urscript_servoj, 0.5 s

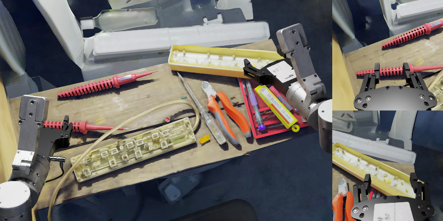R joints -7 21 -2 -125 29 61 -12, 463 -243 103, 80 7 -59, 11 -99 3, 70. L joints 2 35 6 -121 -31 62 -4, 459 218 97, 71 -25 -66, -38 -92 -6, 42. Camera 179 61 961, 26 -8 -96, -29 -96 0
servoj([-0.1290, 0.3649, -0.0265, -2.1745, 0.4984, 1.0570, -0.2120]) # right
rq_move(0) # right
servoj([0.0402, 0.6072, 0.0991, -2.1160, -0.5327, 1.0756, -0.0735]) # left
rq_move(102) # left

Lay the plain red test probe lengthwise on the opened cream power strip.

servoj([-0.2679, 0.9745, 0.4078, -1.9703, -0.5406, 0.9486, -0.4188]) # left
rq_move(103) # left
